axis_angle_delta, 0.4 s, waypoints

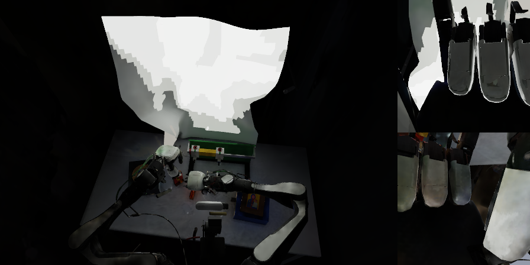R 366 35 82, -37 17 -91, -34 -94 -4, 37, tips 44 102 69, 47 40 77, 26 76 7, 41 75 -8, 54 72 -21. L 395 116 284, -10 -78 -61, 99 -12 0, 44, tips 45 -105 69, 44 -35 72, 25 -71 7, 30 -78 -18, 50 -69 -22. Camera -93 22 1288, 56 0 -83, -2 -100 -2

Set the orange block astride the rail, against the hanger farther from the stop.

right position: 0.3 3.2 -2.3; rotation: -0.53 -0.18 0.83 4.6; gripper: 3.4; thumb: 0.0 0.1 0.0; index: 0.0 -0.1 0.0
left position: -0.1 -0.1 0.0; rotation: 0.20 -0.38 -0.90 0.3; gripper: 5.0; thumb: 0.0 0.0 0.0; index: 0.0 0.0 0.0
